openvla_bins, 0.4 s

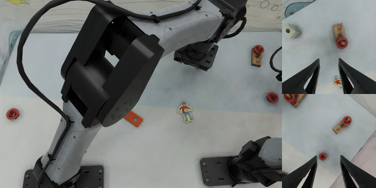R 413 -63 558, -17 17 97, 80 -55 24, 57. L 149 -97 604, 5 19 98, 93 35 -11, 48. Camera 574, 3 -40 -92

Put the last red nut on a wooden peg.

128 146 135 129 135 141 151 115 131 125 128 125 122 126
